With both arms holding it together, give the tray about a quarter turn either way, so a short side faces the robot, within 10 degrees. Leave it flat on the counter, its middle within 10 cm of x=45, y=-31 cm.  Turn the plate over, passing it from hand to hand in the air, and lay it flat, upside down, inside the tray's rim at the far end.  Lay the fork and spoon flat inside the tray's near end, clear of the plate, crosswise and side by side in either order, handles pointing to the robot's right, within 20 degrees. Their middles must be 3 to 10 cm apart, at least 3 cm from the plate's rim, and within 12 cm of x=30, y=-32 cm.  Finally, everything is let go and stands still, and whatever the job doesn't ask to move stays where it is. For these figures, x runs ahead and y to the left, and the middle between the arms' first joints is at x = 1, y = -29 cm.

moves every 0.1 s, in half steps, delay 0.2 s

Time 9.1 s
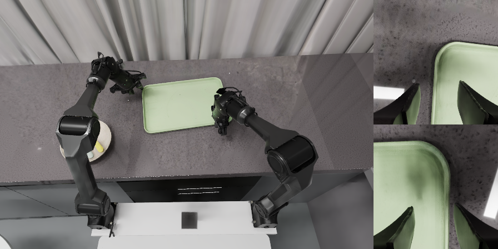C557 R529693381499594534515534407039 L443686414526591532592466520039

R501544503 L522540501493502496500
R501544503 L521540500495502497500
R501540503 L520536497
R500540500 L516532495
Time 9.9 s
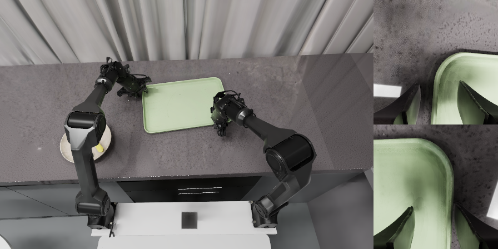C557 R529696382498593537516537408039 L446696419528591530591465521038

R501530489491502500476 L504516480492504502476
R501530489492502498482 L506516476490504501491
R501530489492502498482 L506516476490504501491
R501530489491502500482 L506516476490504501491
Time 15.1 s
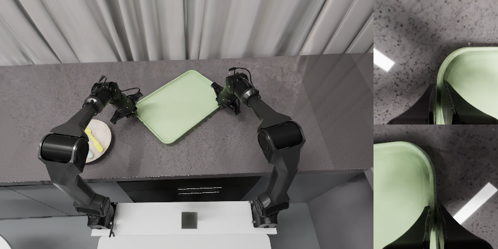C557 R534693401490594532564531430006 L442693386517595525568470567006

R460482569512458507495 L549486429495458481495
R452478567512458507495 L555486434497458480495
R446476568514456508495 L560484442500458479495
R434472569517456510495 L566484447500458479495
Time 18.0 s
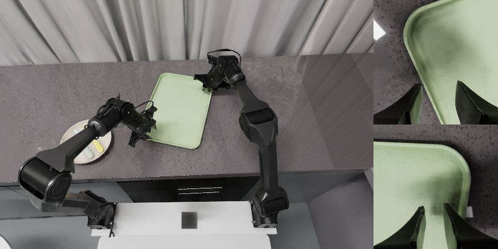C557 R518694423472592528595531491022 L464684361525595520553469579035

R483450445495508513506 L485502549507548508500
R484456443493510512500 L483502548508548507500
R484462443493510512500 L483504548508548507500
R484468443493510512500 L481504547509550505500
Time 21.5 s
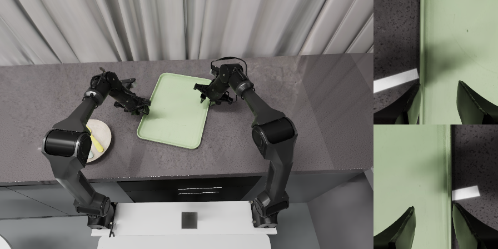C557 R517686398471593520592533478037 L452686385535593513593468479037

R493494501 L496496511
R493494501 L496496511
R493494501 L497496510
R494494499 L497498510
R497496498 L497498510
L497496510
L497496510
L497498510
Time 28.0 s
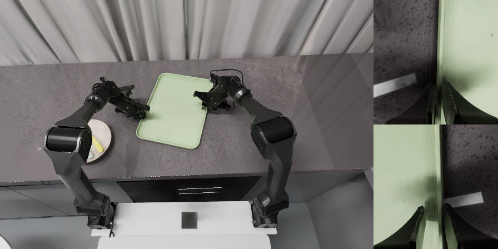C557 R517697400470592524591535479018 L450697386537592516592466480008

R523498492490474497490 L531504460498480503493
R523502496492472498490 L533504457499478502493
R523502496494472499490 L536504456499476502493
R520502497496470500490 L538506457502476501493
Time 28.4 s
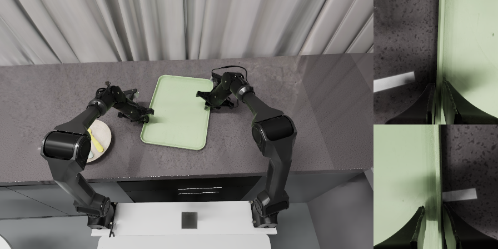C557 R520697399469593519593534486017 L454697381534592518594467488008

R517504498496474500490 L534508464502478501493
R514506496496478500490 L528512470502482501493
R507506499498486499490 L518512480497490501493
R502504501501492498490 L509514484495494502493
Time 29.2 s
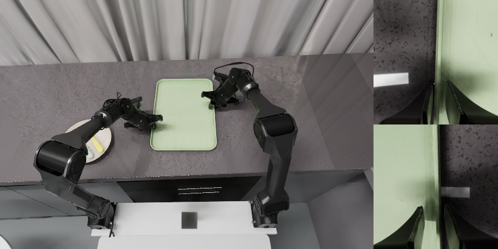C557 R523697400466593514594534502034 L463696373533592523594466501031

R510490499500500500500 L485506490493500505500
R515474502503500499500 L479494488492498507500
R525446500510496499500 L462470495492494507500
R535418499517492498500 L446446502495490509500
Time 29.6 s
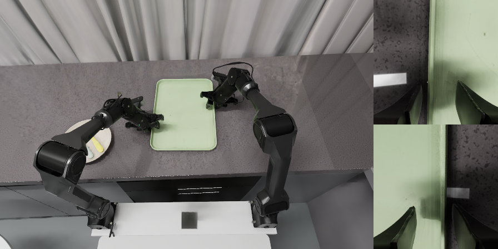C557 R523697400466593514594534502036 L463696372532592521594466502035

R538400498525488496500 L430436511501484510500
R535396499530486496500 L421438511503480511500
R532406500530486496500 L421452507503480511500
R530412500532486495500 L414464503502476513500
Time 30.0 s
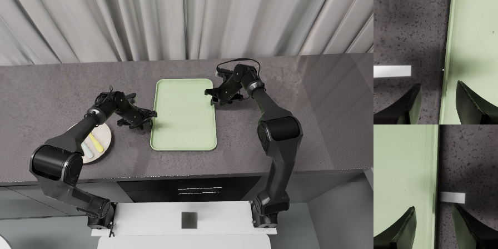C557 R528688400467593519594532508036 L455689371528594519595470507035

R529418502532488495500 L410474501502474513500
R527426501532488495500 L409480500502472513500
R528424507535488494500 L408488493499472513500
R527422508539490492500 L408498485498470515500
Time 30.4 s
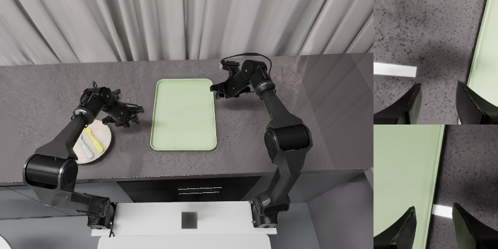C557 R532676399468590530594527520036 L442684370521595521595475519035

R525424512539490492500 L409506482496470516500
R526424507537490491500 L407508478495468518500
R528426504536488488500 L403506476495468518500
R527432501534490489500 L411506478496470516500
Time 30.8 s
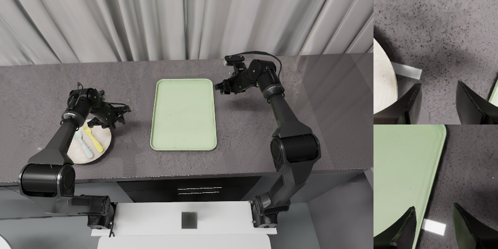C557 R536666399469585543593518533036 L428682367511597523592481535035

R526432498534490489500 L412508474494470515500
R526430498536490488500 L410510468493468517500
R525436500534490489500 L419510469494472515500
R522438501532492488500 L424514467491474516500
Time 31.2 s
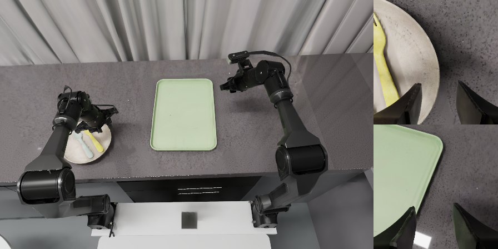C557 R539657396470580552591507542036 L416682363502598522586487550035

R522444501529494489500 L432518469490476515500
R519450503526496489500 L439518471489478512500
R518456505524496493500 L451526477485484510500
R515462510522498494500 L463530484484490507500
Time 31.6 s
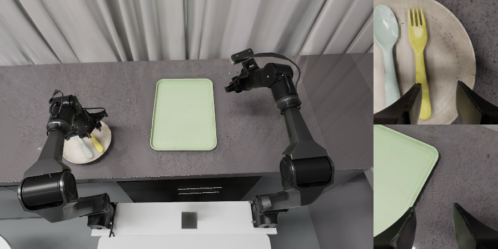C557 R542651394471575559588496548036 L407684358495598518579493561035

R513468514518500496500 L474528490485494506500
R503474511512502502500 L481518497493496505500
R501476507509502505500 L487508502497496505500
R499478506506502506500 L490502506500498504500
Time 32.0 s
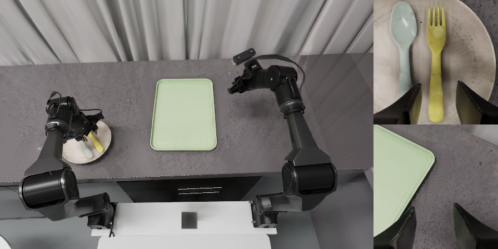C557 R543648392472573562586490550036 L405685357494599514577496564035

R495480504505502507500 L491498509503498504500
R495480502504502509500 L491494511505498503500
R493480501504502509500 L492492514507498504500
R495480504505502507500 L491494513507498504500
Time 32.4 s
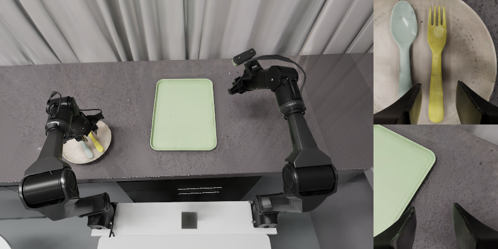C557 R543648391472573562586491550036 L405685357494599514577495564035

R498484508506504506500 L489496512504498505500
R499484511506504506500 L487498511503498506500
R498484512506504506500 L485498510502500505500
R498484512506502506500 L485498510502498505500
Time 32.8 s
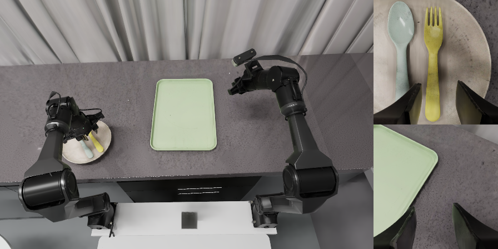C557 R542647390471573562586492551036 L405685357495598517576493564035

R498484512506502506500 L485500510502500505500
R498484512506504506500 L486500508502500505500
R498484512506504506500 L486500508502500505500
R498484512506504506500 L486500508502500505500
R499484513506502506500 L486500508501500507500
R498484512506502506500 L486500508501500507500
R499484513506504506500 L486500508502500505500
R499484513504504505500 L484500507502498505500
R499484513504504505500 L480508512497500505500
R499484513506504506500 L473514515493502505500
R498482515507504504500 L468540521487502502500
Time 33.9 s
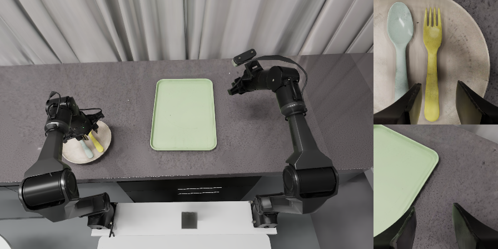C557 R542648390470573561586492551036 L405684358495598517576493564035

R498482515507504504500 L464564524480502498500
R498482515507504504500 L470576518480500498500
R500482516507504504500 L474574513484500500500
R500482516507504504500 L481560505487500502500
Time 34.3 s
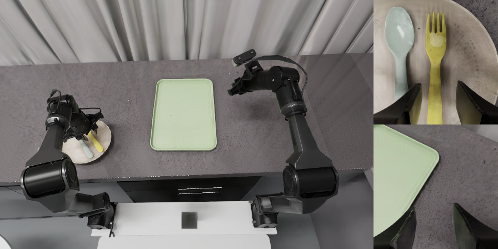C557 R542648390470573561586493551036 L403690360497599510577496564035

R500482516507504504500 L486550497487502502500
R500482516507504504500 L490530490489502503500
R500482516507504504500 L490518485489502503500
R499484513507502504500 L489518487489502503495
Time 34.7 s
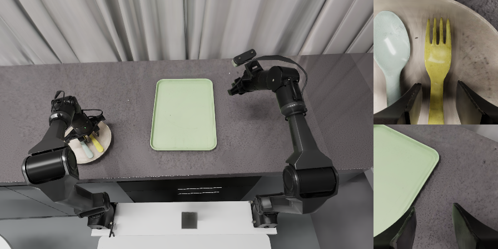C557 R542648390470573561586493551036 L402697361498600506576497565035

R499488513505502503500 L489520487489502503495
R500494509 L490518490491502504492
R498494508 L490518490491502504492
R500496509 L492504489495500504492
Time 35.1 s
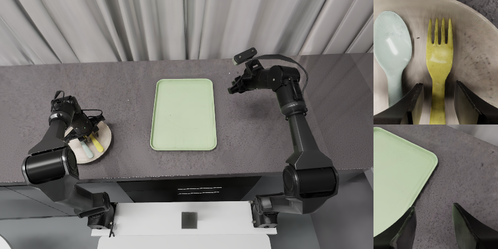C557 R542646391470572563586492550036 L401697361498600506576498565031

R498496508 L497490489499500506492
R499498506 L502460485505500507492
R499500506 L506434481511500509492
R499500506 L503438481511500509492
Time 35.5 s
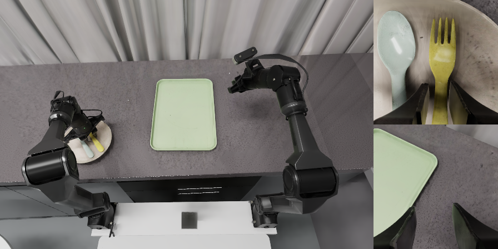C557 R542646391470572563586492550036 L402695361498600508576497565018

R499500506 L500450488511500509494
R499500506 L492478498507500508495
R499500506 L486496508505500507495
R499500506 L485504510502500505495
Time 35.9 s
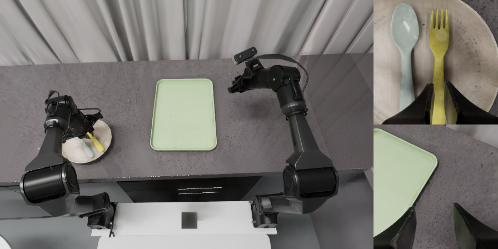C557 R542646391470572563586492550036 L404686358496599514577494564008

R499500506 L486504508501500507500
R500500504 L485506506501500507500
L487506507
L487506507
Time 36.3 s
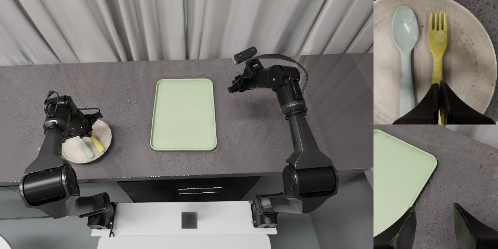C557 R542646391470572563587492549036 L404685358496599515577494564000

L486506504
L486506504
L486506504
L486506504
L486506504
L486506504
L489506503
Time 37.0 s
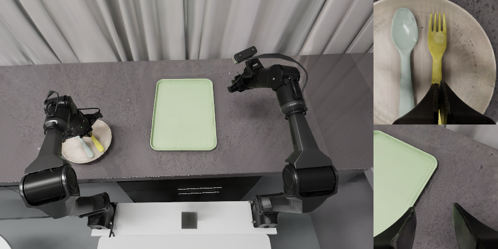C557 R542645392470571563587493549036 L403685359495599516577493564000

L493506501
L497506501
L500506500
L500504500
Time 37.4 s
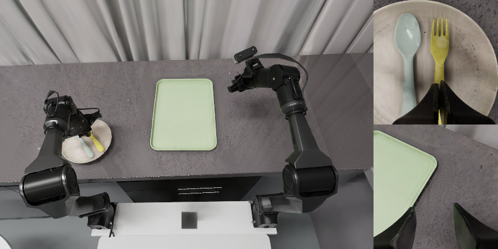C557 R542645392470571563587493549036 L402685359493598516577495564000

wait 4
L500504500498500499532
L500502500498500499532
L499514502497500498521
L499526502492500498500
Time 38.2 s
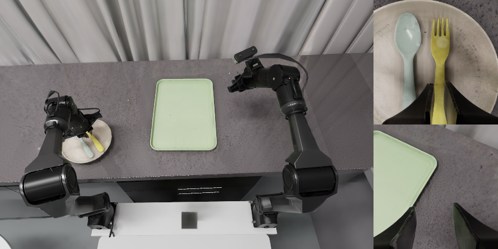C557 R542645392470571563587493549036 L402686359493599515577495564027

L498550508489502496500
L497566510486502497500
L498566508486504497500
L499558502486504497500
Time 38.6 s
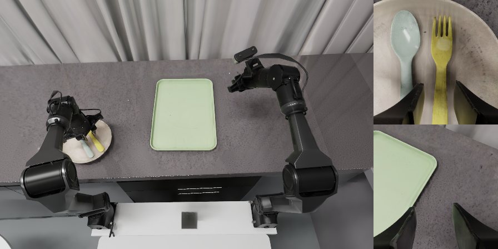C557 R542645392470571563587493549036 L402691360494599511577497564030

L501542498490504497500
L500500500500500500500
L500500500
hold
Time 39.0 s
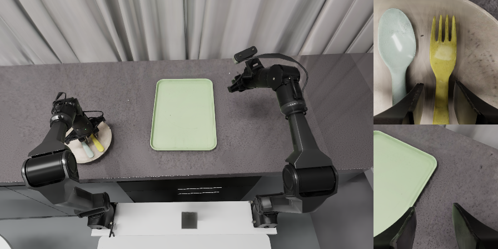C557 R542645392470571563587493549036 L401697361495600507577499564030

hold
L500508500
L500512500
L500512500498500499495
L501510498498500499495
L501510498498500499490
L501510498498500499490
L504510497498500499490
L505510496497500498490
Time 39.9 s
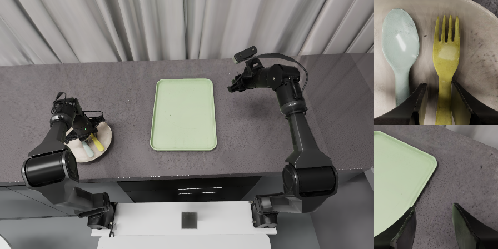C557 R542645392470571563587493549036 L401697361494600508577500564022

L505510496497500496492
L506510497497498496493
L506510497497500496495
L506510497497500496495
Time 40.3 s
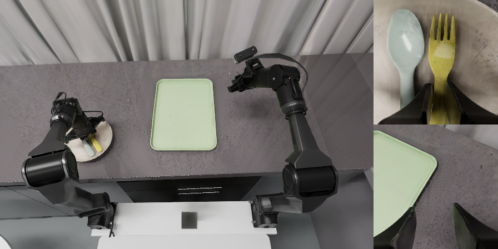C557 R542645392470571563587493549036 L400697361494599508577500564014

L506510497497500496505
L505510496
L505510496
L505510496
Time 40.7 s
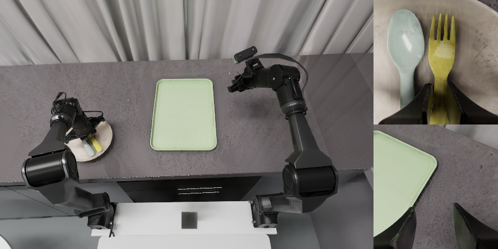C557 R542645392470571563587493549036 L400697361494599508577500564014

L505510496
L505510496
L505510496
L505510496
L505510496
L505510496
L505510496
L505510496
L505510496
L506494494
L505480491501500498500
L504454489504500500500
L504430489509502500500
L501424489512502502500
L499430493512502502500
L498456499510500503500
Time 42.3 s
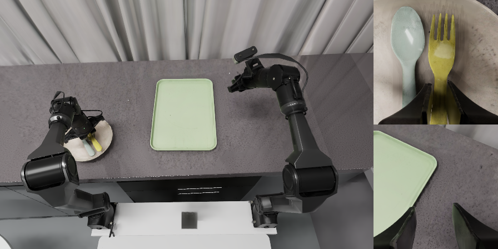C557 R542645392470571563587493549036 L402691360494599511578498563014

L497476505508500502500
L496484507508500502500
L496484507506500501500
L497484505505500503500
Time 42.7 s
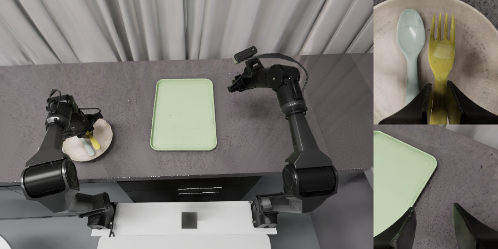C557 R542645392470571563587493549036 L402688360494599512578497563014

L498484503
L496484503
L496484503
L496484503
L496484503
L496484503
L496484503
L496484503
L497486501
L498490499
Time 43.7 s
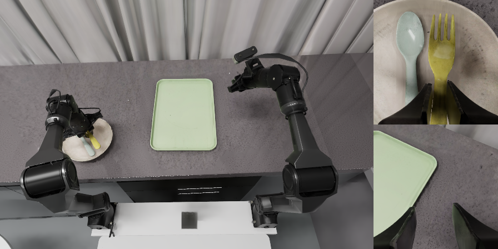C557 R542645392470571563587493549036 L402688360494599514578496563014

L498494499
L498494499
L499494497
L499496497
L499496497
L499496497
L499496497
L499496497
L499496497
hold
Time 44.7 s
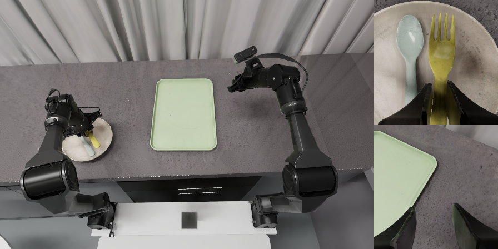C557 R542645392470571563587493549036 L402687361493599515578496563014

hold
L497498501
L497496501
L498496499
hold
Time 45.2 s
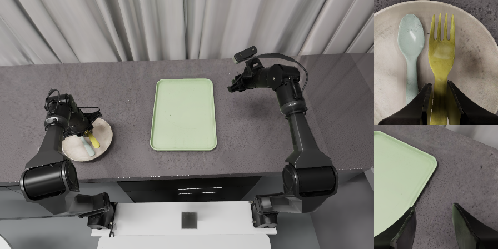C557 R542645392470571563587493549036 L402686361493599515578496563014

hold
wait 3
L514498512503496495500
L527496522505494491500
L553496532506486485500
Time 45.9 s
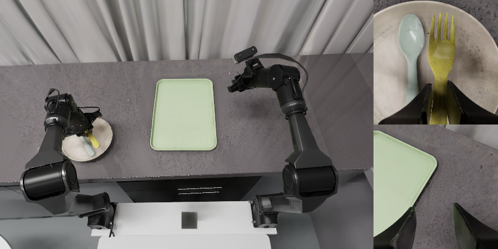C557 R542645392470571563587493549036 L402686361493599515577496563014

L574500539504482480500
L568504533502484480500
L574506532500482479500
L581504531500480479500
